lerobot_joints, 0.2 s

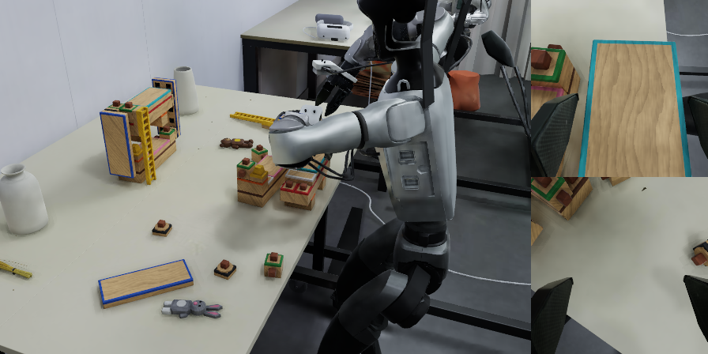R joints -77 -120 78 -24 86 32 27, 231 -238 127, 46 36 -81, 55 -84 -6, 73. L joints -88 57 -85 -29 -73 25 -8, 202 -53 89, 1 -77 -63, -100 -2 0, 74. Camera -87 1000 638, 31 -81 -49, -93 -36 0
{"right_j1.pos": -76.5, "right_j2.pos": -120.1, "right_j3.pos": 78.3, "right_j4.pos": -24.2, "right_j5.pos": 86.1, "right_j6.pos": 31.8, "right_j7.pos": 27.2, "right_grip.pos": 89, "left_j1.pos": -87.9, "left_j2.pos": 57.1, "left_j3.pos": -84.7, "left_j4.pos": -28.8, "left_j5.pos": -73.1, "left_j6.pos": 25.0, "left_j7.pos": -8.2, "left_grip.pos": 91}

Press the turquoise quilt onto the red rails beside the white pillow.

{"right_j1.pos": -80.8, "right_j2.pos": -104.3, "right_j3.pos": 68.8, "right_j4.pos": -23.8, "right_j5.pos": 71.5, "right_j6.pos": 46.1, "right_j7.pos": 43.3, "right_grip.pos": 41, "left_j1.pos": -89.2, "left_j2.pos": 58.3, "left_j3.pos": -84.1, "left_j4.pos": -29.5, "left_j5.pos": -74.5, "left_j6.pos": 25.8, "left_j7.pos": -8.8, "left_grip.pos": 90}
